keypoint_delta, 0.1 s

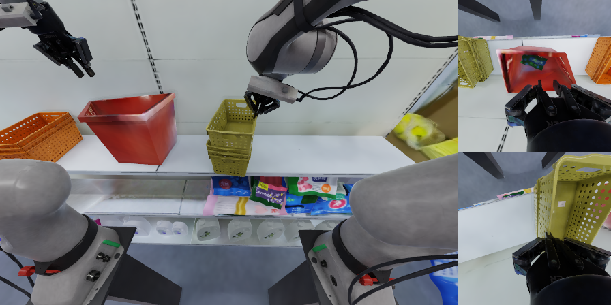R 99 313 534, -18 97 19, -95 -21 21, 4. L -467 156 543, 5 98 19, -100 5 3, 36. Camera 557, -1 69 72, 100 1 0

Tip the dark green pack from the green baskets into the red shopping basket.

R493530506488498501497499498 L500500500495500500504500500
